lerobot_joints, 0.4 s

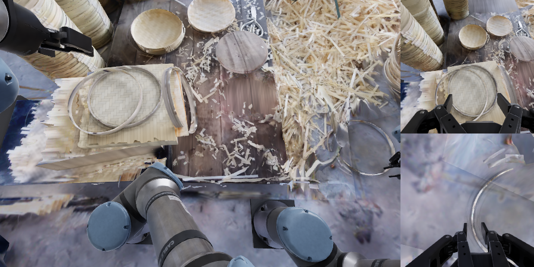R joints -144 -114 -118 -39 90 -161, 199 -742 58, 0 1 -100, 96 30 0, 31. L joints -44 -53 -110 -87 69 42, 375 308 496, 48 -2 -88, -1 -100 2, 87. Camera 68 6 821, 34 3 -94, 3 -100 -2
{"right_j1.pos": -143.7, "right_j2.pos": -113.9, "right_j3.pos": -117.7, "right_j4.pos": -38.6, "right_j5.pos": 90.1, "right_j6.pos": -161.0, "right_grip.pos": 36, "left_j1.pos": -44.2, "left_j2.pos": -53.3, "left_j3.pos": -110.2, "left_j4.pos": -86.6, "left_j5.pos": 69.1, "left_j6.pos": 42.2, "left_grip.pos": 100}

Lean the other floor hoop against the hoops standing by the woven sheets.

{"right_j1.pos": -143.8, "right_j2.pos": -117.9, "right_j3.pos": -118.4, "right_j4.pos": -33.9, "right_j5.pos": 90.1, "right_j6.pos": -161.1, "right_grip.pos": 36, "left_j1.pos": -44.2, "left_j2.pos": -53.3, "left_j3.pos": -110.2, "left_j4.pos": -86.6, "left_j5.pos": 69.1, "left_j6.pos": 42.2, "left_grip.pos": 100}
